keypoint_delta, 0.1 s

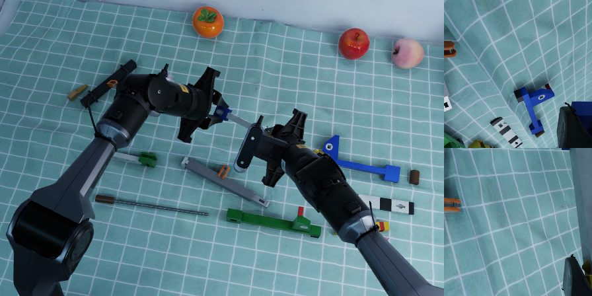R 94 809 394, -21 71 68, 38 -58 72, 18. L -6 821 455, 54 80 27, 40 -52 75, 24. Camera 1022, 0 91 42, 100 0 0

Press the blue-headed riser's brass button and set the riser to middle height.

R499499500506489513491510487 L512499493492514477512488512
